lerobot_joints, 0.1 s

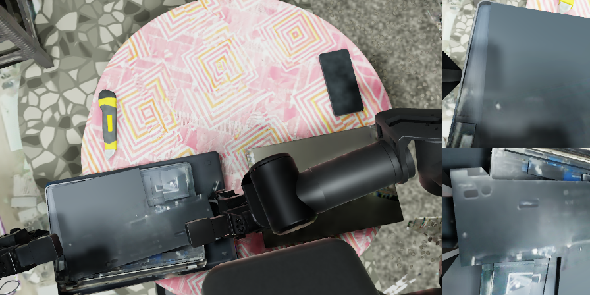R joints -52 -27 100 -122 -49 66 -19, 205 38 52, 16 36 -92, 98 5 19, 58. L joints -81 97 -135 -107 5 2 -17, 229 428 51, 27 -24 -93, -96 -12 -25, 0. Camera 148 45 1139, 18 -4 -98, -19 -98 0
{"right_j1.pos": -51.6, "right_j2.pos": -26.9, "right_j3.pos": 99.9, "right_j4.pos": -121.8, "right_j5.pos": -48.6, "right_j6.pos": 66.5, "right_j7.pos": -18.9, "right_grip.pos": 54, "left_j1.pos": -81.2, "left_j2.pos": 96.8, "left_j3.pos": -135.0, "left_j4.pos": -107.5, "left_j5.pos": 5.4, "left_j6.pos": 2.0, "left_j7.pos": -16.5, "left_grip.pos": 0}

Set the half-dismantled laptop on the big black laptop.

{"right_j1.pos": -51.7, "right_j2.pos": -28.4, "right_j3.pos": 100.2, "right_j4.pos": -123.3, "right_j5.pos": -48.6, "right_j6.pos": 66.6, "right_j7.pos": -19.5, "right_grip.pos": 53, "left_j1.pos": -81.1, "left_j2.pos": 97.3, "left_j3.pos": -134.7, "left_j4.pos": -105.7, "left_j5.pos": 5.5, "left_j6.pos": 0.4, "left_j7.pos": -16.1, "left_grip.pos": 0}
